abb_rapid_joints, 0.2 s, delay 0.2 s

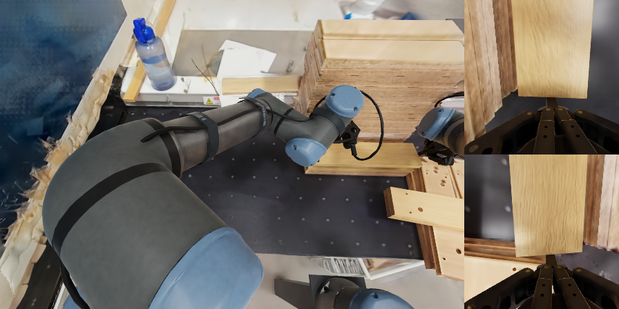R joints -114 -105 -112 -47 96 -115, 462 -625 97, 15 4 -99, 99 1 15, 0. L joints -130 -121 -89 -53 94 49, 459 -232 94, 15 -4 -99, -99 -1 -15, 0. Camera 78 4 742, 48 4 -87, 5 -100 -1
T_ROB_R: MoveAbsJ [-114.1,-104.6,-111.9,-46.8,95.8,-115.2], vmax, fine, tool0;
T_ROB_R: g_MoveTo 0.2;
T_ROB_L: MoveAbsJ [-129.8,-120.6,-88.6,-52.7,93.8,48.9], vmax, fine, tool0;
T_ROB_L: g_MoveTo 0.0;

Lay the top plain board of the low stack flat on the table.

T_ROB_R: MoveAbsJ [-112.9,-100.4,-115.6,-47.4,96.1,-114.2], vmax, fine, tool0;
T_ROB_R: g_MoveTo 0.0;
T_ROB_L: MoveAbsJ [-129.9,-116.7,-93.1,-51.7,93.5,49.0], vmax, fine, tool0;
